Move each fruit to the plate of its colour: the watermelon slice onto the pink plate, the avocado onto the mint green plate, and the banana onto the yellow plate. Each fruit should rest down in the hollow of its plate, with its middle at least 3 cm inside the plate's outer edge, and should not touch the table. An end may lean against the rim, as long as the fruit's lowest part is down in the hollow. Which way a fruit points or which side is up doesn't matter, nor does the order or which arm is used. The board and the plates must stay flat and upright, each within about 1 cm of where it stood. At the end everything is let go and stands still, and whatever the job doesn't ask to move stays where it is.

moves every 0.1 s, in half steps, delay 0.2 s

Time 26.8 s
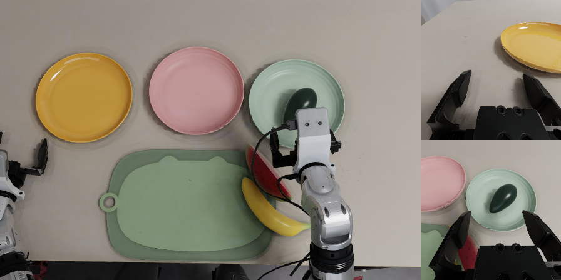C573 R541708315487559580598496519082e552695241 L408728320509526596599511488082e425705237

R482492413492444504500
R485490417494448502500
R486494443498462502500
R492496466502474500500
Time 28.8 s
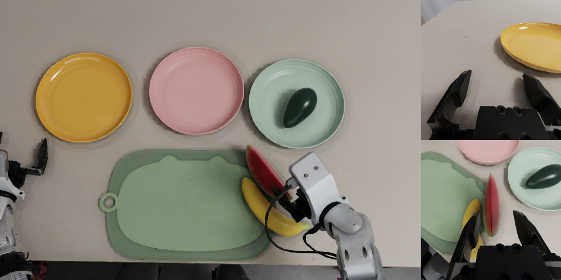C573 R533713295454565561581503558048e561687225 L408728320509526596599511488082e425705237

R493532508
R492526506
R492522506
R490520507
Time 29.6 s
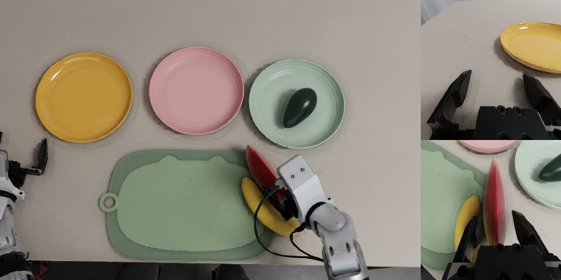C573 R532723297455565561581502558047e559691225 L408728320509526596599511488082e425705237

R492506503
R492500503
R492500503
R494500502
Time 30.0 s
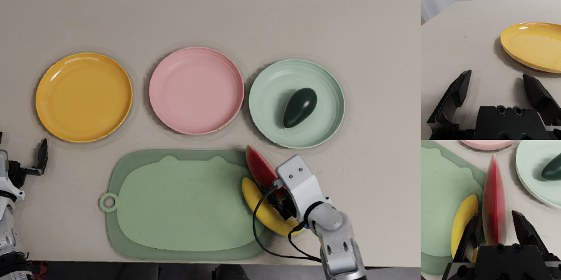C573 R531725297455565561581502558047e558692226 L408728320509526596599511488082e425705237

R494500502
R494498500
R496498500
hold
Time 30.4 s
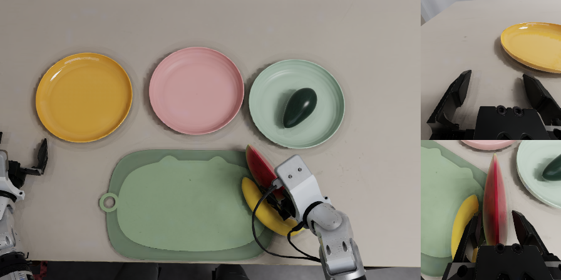C573 R531725297455565561581502558047e558692226 L408728320509526596599511488082e425705237

hold
hold
R498500500500500500460
R498500500500500500460
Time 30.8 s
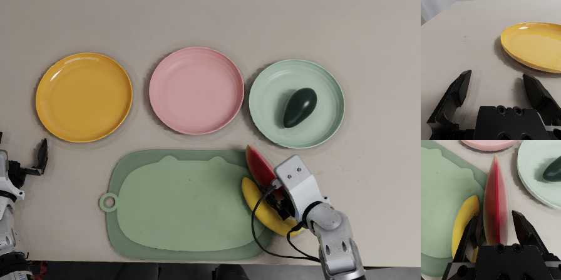C573 R531725297455565561581501558041e558692226 L408728320509526596599511488082e425705237

R500500500500500500467
R500500500500500500467
R502500500500500500467
hold
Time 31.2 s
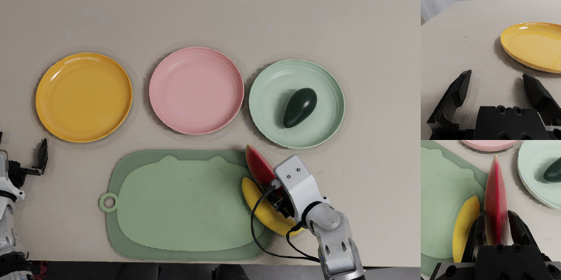C573 R530725297455565561581501559034e558692226 L408728320509526596599511488082e425705237

hold
R500480504
R498462506500500498490
R493440541
R487432573
R474450596496504502490
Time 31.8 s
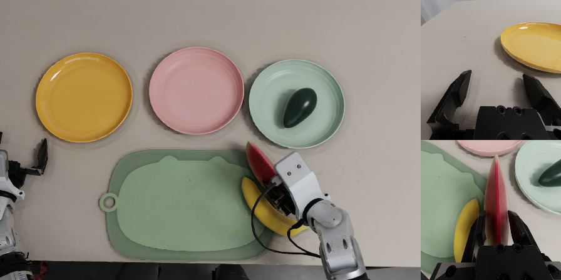C573 R530719300455564562581499559034e558691232 L408728320509526596599511488082e425705237

R464480594490508503490
R444498594490508501490
R440508594490508497490
R423514585492506497490
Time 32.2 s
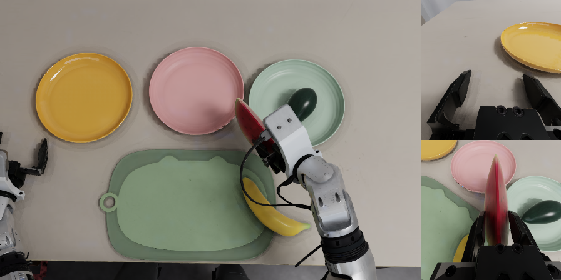C573 R522709319454562564581500558034e553688250 L408728320509526596599511488082e425705237

R419518577494508496490
R408526564498506496490
R409528556500506496490
R434528540502504496490
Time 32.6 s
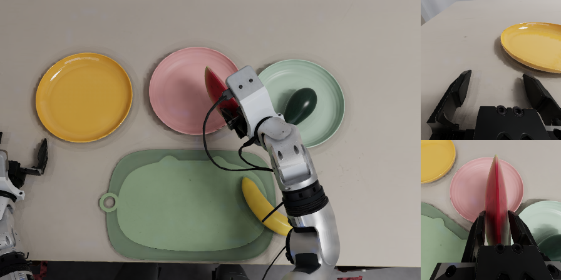C573 R506711333456565562583503556034e540686264 L408728320509526596599511488082e425705237

R458522529
R485510517
R489498511
R494490506
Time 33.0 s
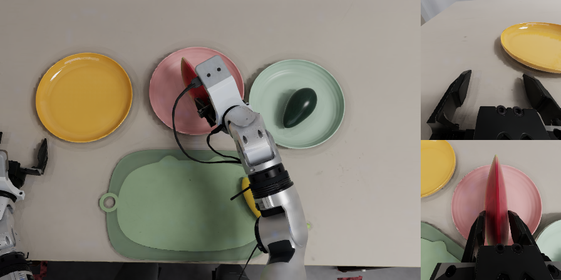C573 R498717338459566563585503553034e530685268 L408728320509526596599511488082e425705237

R492488504
R490488503
R490488503
R492490503
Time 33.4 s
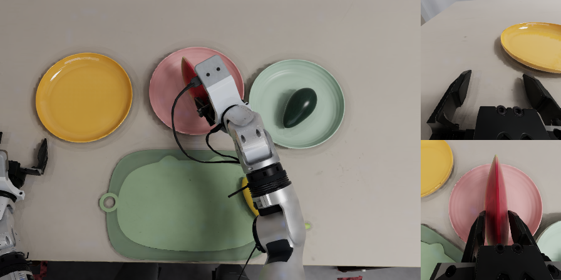C573 R498717338459566563585502553034e530685268 L408728320509526596599511488082e425705237

R494494502
R496496502
hold
hold
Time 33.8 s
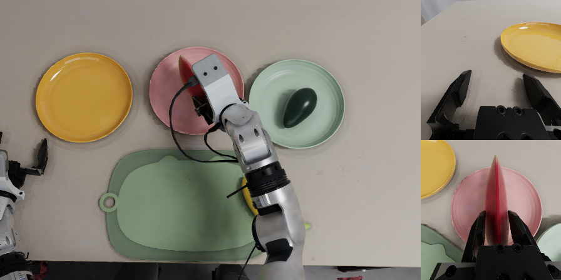C573 R497716339459565564584501554034e530685269 L408728320509526596599511488082e425705237

hold
R500508500
R500512502
R500516502498502500490
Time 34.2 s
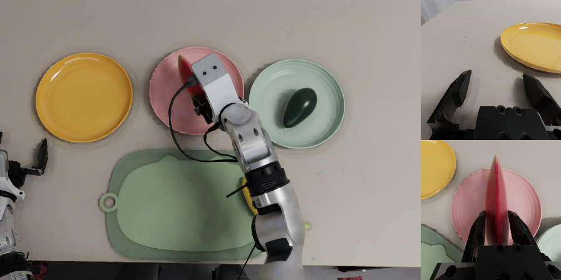C573 R497716339459565564584501554034e529685269 L408728320509526596599511488082e425705237

R500520502
R500520502
R502520502
R500518502
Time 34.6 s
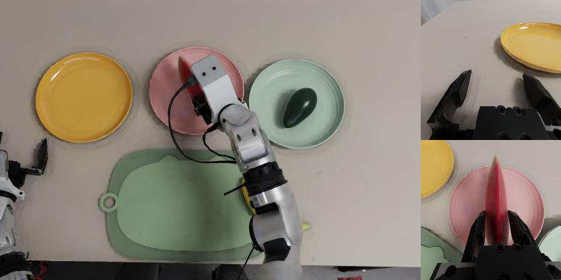C573 R497719339460565564585501553034e528685269 L408728320509526596599511488082e425705237

R498518500
R500522500
R500522500
R500524500
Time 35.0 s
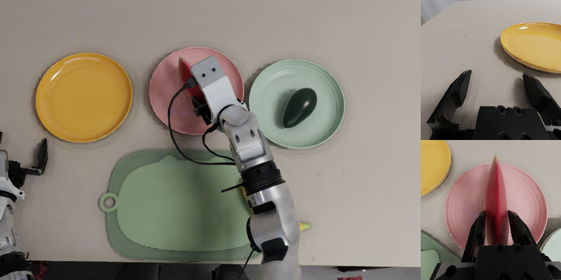C573 R496721340459565564585500553034e527685269 L408728320509526596599511488082e425705237

R500522500
R500524500
R500520500
R502514500
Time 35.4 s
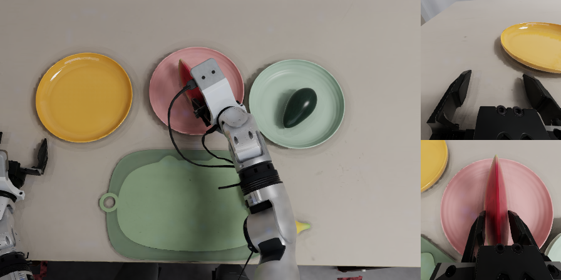C573 R496724340459565564585501553034e526685269 L408728320509526596599511488082e425705237

R500504500
R500504498
R500504498
R500504498
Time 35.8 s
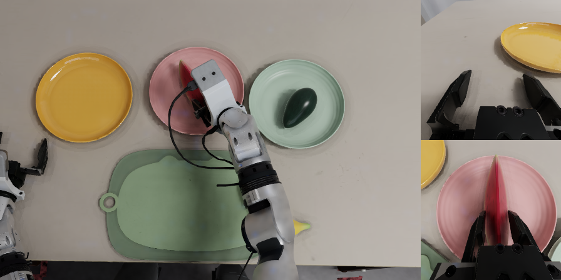C573 R496725341459565564585501553034e526685269 L408728320509526596599511488082e425705237

R500504498
R500504498
R500504498
R500504498
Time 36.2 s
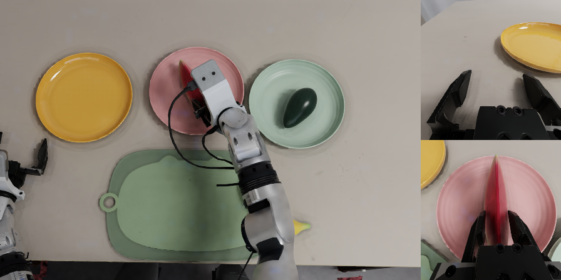C573 R496725341459565564585501553034e525685269 L408728320509526596599511488082e425705237

R500504498
R500504498
R500504498
R500504498
hold
R500502498
R502502498
R502502498
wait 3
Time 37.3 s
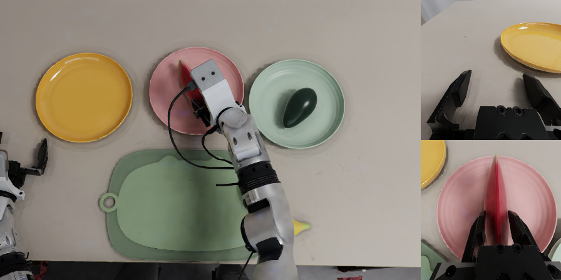C573 R496725341459565564585501553034e525685269 L408728320509526596599511488082e425705237

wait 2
R502502500500502498540 L494480492
R502502500500502498540 L487462483
R500500500500500500540 L513436479502516500500
R494488506504498502523 L543408485508532497500
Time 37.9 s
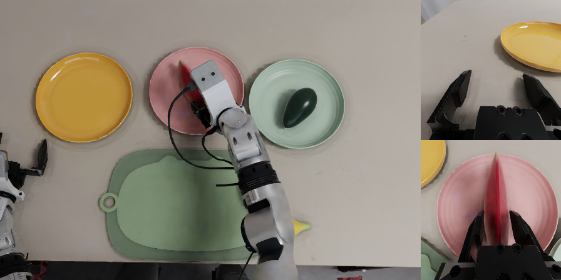C573 R497727339460567562585501553060e526685269 L407729318509530595599511488082e424704235

R504468504506500502508 L586408491508548497500
R514452499 L609426487504556496500
R540420503504508502500 L623446484498558500500
R559402508502514504500 L625456482494558502500
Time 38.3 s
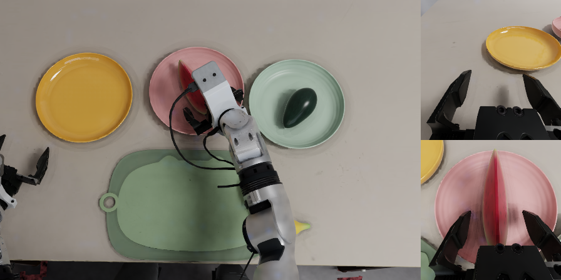C573 R498723340461566564585499553082e528685269 L418719314530531590593509465082e420701230

R583394515502524504500 L627462478490558505500
R589392518504526506500 L625468476490558507500
R601408510504528506500 L627468474492558506500
R616422501502530506500 L624472472491558509500
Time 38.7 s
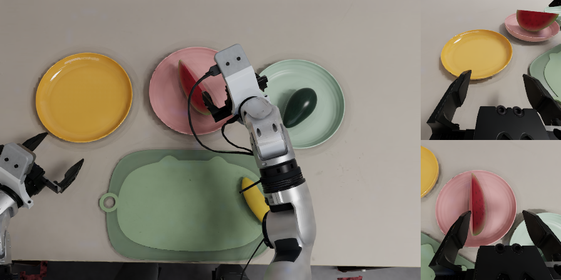C573 R512706342468564570591498542082e535681269 L439715310558540571576506435082e417698232

R621442484504528506500 L624478468491558511500
R627452476504528506500 L622480466491558513500
R628470462506528506500 L622486462493558512500
R623488452504526506500 L618488462493558514500
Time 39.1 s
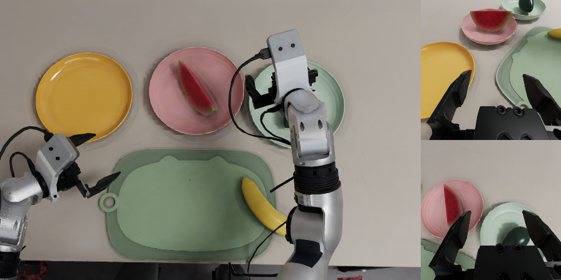C573 R534696341482562576597498525082e544677265 L460713305575548545550504413082e416695241

R619492448506526504500 L616494461495556516500
R615490449508526503500 L614496461495556516500
R584488463506518504500 L614498459497556516500
R561482478506514504500 L610502459497556518500
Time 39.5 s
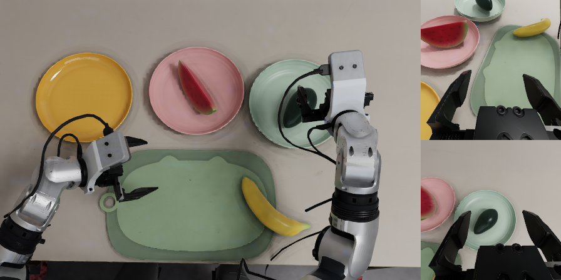C573 R557696332495561579600498508082e553678258 L481711298581557515517501401082e421693254

R530482494506506504500 L608502461499556520500
R518494495 L604504461501554520500
R510498497 L604506461503554520500
R508498497 L602508463507554518500
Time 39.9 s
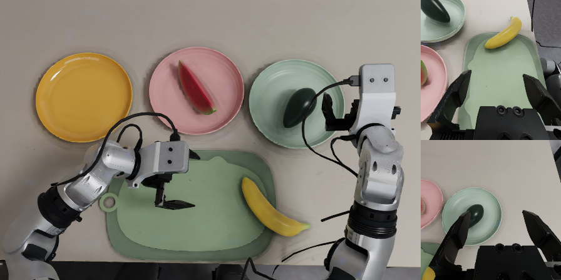C573 R563694329498559581600499503082e556678254 L501712290575565485482498402082e434690267

R506498498 L600506468507554512500
R506498498 L596508470504552506500
R506498498 L573504481504540500500
R504500498 L550500495506528498500
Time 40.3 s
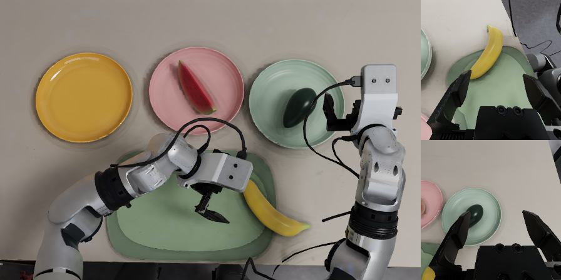C573 R564694329498559581600500503082e556678254 L519715282560571463451495413082e452686275

L522494505506514496500
L514486503506508496500
L506482506506504494500
L508482505506504494500
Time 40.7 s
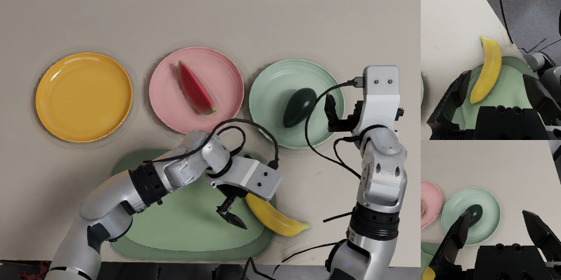C573 R564694329498559581600500502082e556678253 L525717281555571456442494419082e461684275

L508480505506504494500
L508482505506504494500
L508484503504502496500
L504488502
